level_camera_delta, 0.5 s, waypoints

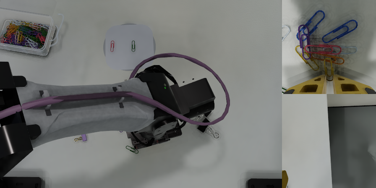R 357 381 277, 1 89 46, 100 -1 0, 94. L 12 683 131, -2 100 0, 96 2 26, 7. Camera 695, -1 95 31, 100 1 0

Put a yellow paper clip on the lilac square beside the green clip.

R500500500500500500501 L503481493500500499495
